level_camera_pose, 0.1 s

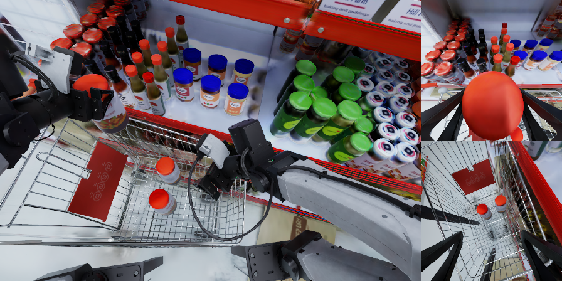R 16 522 182, -63 75 19, 44 15 88, 98. L -258 372 321, 21 51 83, 97 1 -26, 82. Camera 583, 5 88 46, 100 -6 0
R504631295437575519544515588098 L436593330521551583597501474082

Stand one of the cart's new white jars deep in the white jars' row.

R494636295428568514529510595098 L436595331525552582596499471041
